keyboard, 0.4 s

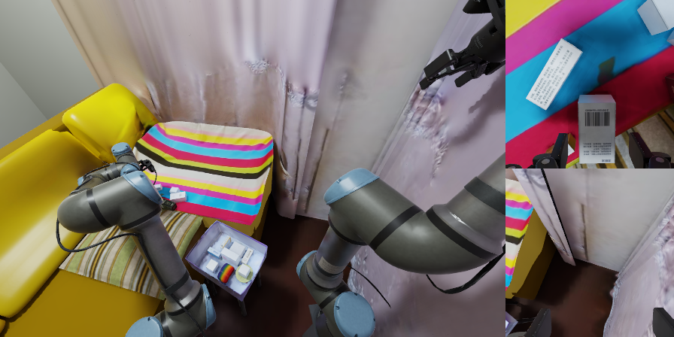R 457 247 524, -4 87 48, 100 0 8, 88. L -618 909 741, 0 100 0, 71 0 -71, 57. Camera 977, -2 71 71, 100 3 0

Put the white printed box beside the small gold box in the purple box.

L> f31 x1
